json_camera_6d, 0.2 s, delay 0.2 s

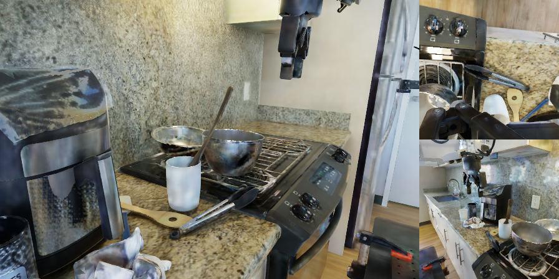R 161 -120 542, -5 96 27, -47 22 -85, 88. Camera 360, 1 -97 -25
{"arm": {"position": [0.161, -0.120, 0.542], "rotation": [0.880, 0.172, -0.442, -0.472, 0.217, -0.855], "gripper": 0.088}}

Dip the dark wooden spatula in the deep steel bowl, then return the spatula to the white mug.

{"arm": {"position": [0.119, -0.158, 0.610], "rotation": [0.970, 0.240, -0.034, -0.086, 0.211, -0.974], "gripper": 0.088}}
